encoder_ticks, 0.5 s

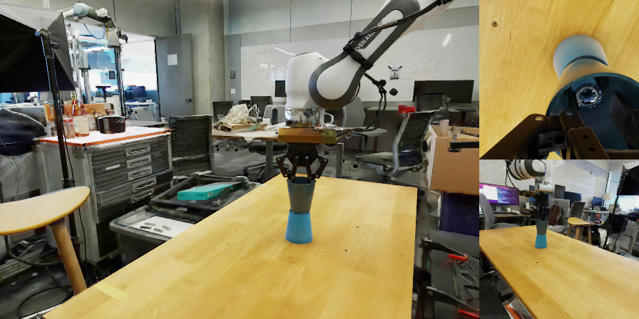R joints -6 7 10 -131 -2 138 76, 522 39 146, 0 -1 -100, 95 33 0, 33. Camera 246 815 406, 51 -84 -21, -86 -51 -2
1981,2126,2164,554,2021,3621,2917,33

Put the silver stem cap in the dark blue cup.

1980,2046,2165,598,2043,3496,2901,33
